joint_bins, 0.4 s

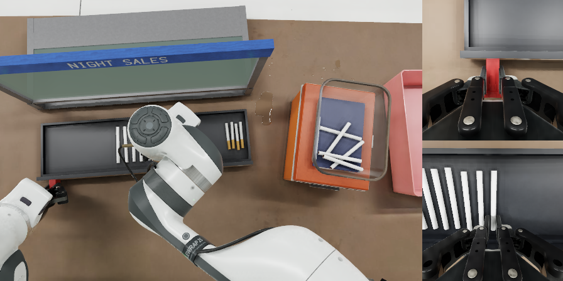R joints 37 44 8 -72 -6 116 42, 545 106 37, 0 0 -100, 8 -100 0, 14. L joints 0 -14 -6 -163 2 169 -10, 449 401 44, 34 3 -94, 9 -100 0, 18. Camera 446 18 877, 15 -2 -99, 0 -100 2

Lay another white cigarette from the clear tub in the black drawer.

125 88 120 97 134 126 149 41 128 128 128 128 128 128 128 0
